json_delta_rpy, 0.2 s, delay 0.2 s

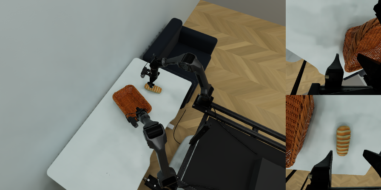R 399 -295 108, -3 -1 -100, 12 -99 0, 90. L 325 1 88, 16 -28 -95, 89 -38 26, 58. Camera 70 439 1280, 25 -43 -86, -86 -50 0

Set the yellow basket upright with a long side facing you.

{"left": {"position": {"x": -0.7, "y": 0.3, "z": -2.5}, "rotation": {"roll": -0.2, "pitch": 0.0, "yaw": 0.1}, "grip": 0.21}}
